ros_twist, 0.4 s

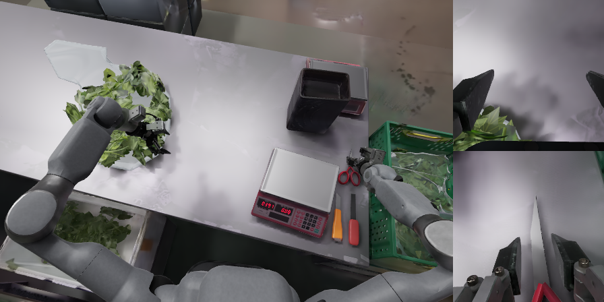R 644 -494 18, 61 -6 -79, -11 -99 0, 32. L 539 328 181, 14 -48 -86, -96 -27 -1, 88. Camera 103 37 1076, 43 5 -90, 12 -99 0

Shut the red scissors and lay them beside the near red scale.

right_twist: {linear: {x: -0.017, y: 0.001, z: -0.001}, angular: {x: 0.00, y: 0.00, z: 0.00}}
right_gripper: {position: 0.072}
left_twist: {linear: {x: 0.000, y: 0.000, z: 0.000}, angular: {x: 0.00, y: 0.00, z: 0.00}}
left_gripper: {position: 0.088}
